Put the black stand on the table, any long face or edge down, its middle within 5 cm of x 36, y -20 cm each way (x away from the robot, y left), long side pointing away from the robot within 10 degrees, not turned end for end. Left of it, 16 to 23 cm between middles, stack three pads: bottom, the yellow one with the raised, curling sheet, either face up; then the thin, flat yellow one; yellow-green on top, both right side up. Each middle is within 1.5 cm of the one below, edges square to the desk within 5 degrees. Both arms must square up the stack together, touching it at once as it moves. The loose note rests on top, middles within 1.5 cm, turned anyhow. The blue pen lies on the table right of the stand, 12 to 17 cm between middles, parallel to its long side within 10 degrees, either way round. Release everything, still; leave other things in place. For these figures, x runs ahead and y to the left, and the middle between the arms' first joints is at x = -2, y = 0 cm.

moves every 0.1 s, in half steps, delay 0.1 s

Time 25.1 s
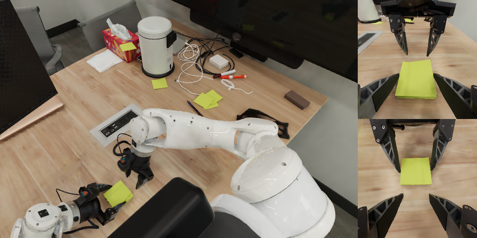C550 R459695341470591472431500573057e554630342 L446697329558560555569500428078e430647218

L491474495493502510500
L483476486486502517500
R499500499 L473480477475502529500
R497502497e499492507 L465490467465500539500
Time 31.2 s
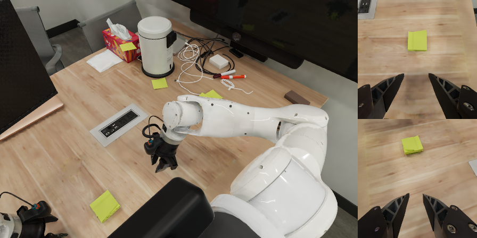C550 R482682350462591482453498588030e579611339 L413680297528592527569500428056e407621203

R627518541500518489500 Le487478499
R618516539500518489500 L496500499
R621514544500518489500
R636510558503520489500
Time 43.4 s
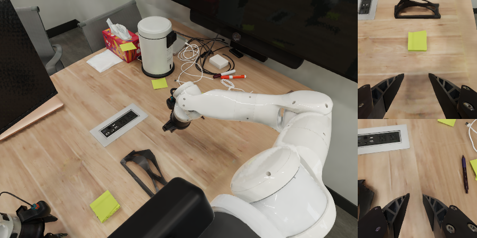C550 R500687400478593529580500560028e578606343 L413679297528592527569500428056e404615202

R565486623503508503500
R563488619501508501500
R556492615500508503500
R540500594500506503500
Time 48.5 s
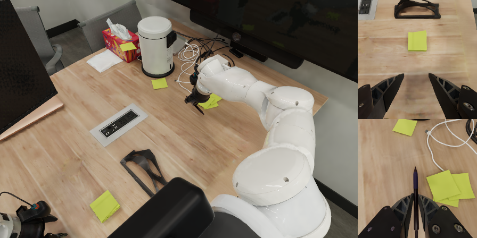C550 R517688429479593531583500555009e571606347 L413679297528592527569500428056e404615202

R465488397500490500492
R462506381499486499492e546464481
R461512374500486497492
R455508374501488499492
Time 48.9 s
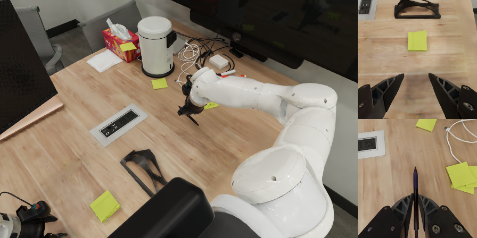C550 R509687410477593530580500561009e579602344 L413679297528592527569500428056e404615202

R452506374500488500492
R459520386499488499492
R461528402499488499492
R472544431499492501492
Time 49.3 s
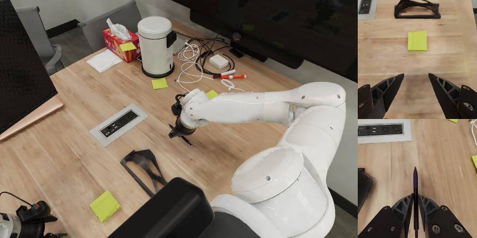C550 R500690387476593529575499566009e582600342 L413679297528592527569500428056e404615202

R479552452497494503492
R492550476
R494540492
R496524499
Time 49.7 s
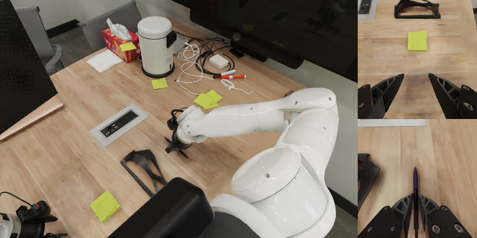C550 R497699379474593527572500569009e581604342 L413679297528592527569500428056e404615202

R499512499
R497504500
hold
hold
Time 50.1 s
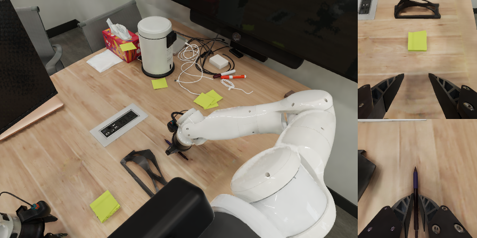C550 R497701378474593527572500569009e580605342 L413679297528592527569500428056e404615202

hold
R499500501500502500521
R499500501500502500521
R499500501500500500516
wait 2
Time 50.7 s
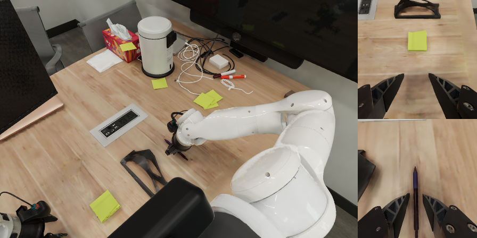C550 R497701378474593527573500569028e580606342 L413679297528592527569500428056e404615202

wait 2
R500496500
R500492500
R500476500
R501460501
R502438504
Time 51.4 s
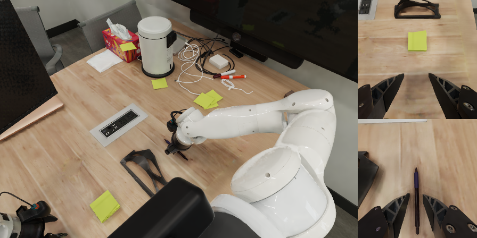C550 R497699378474593526573501569028e580604342 L413679297528592527569500428056e404615202

R502422504
R500420506
R502426507
R502448507
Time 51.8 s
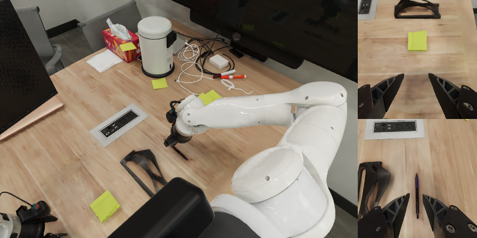C550 R497685378474593526573501569028e583598342 L413679297528592527569500428056e404615202

R502464507
R501484501
R501492501
hold
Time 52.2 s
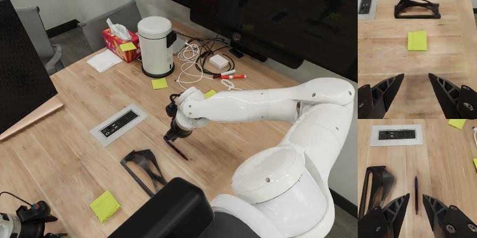C550 R497679378474593527573500569028e584595341 L413679297528592527569500428056e404615202

hold
hold
hold
hold
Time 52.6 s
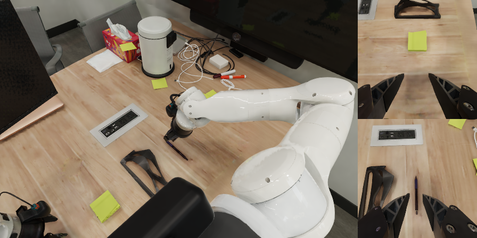C550 R497679378474593527573500569028e584595341 L413679297528592527569500428056e404615202

hold
hold
hold
hold
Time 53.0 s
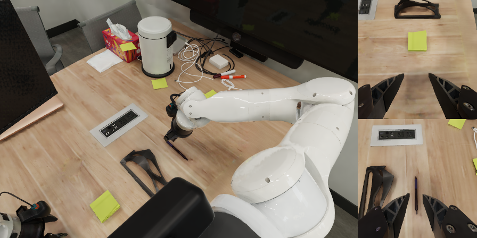C550 R497679378474593527573500569028e584595341 L413679297528592527569500428056e404615202

hold
hold
hold
hold
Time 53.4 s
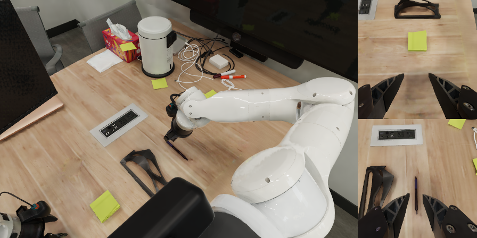C550 R497679378474593527573500569028e584595341 L413679297528592527569500428056e404615202

done
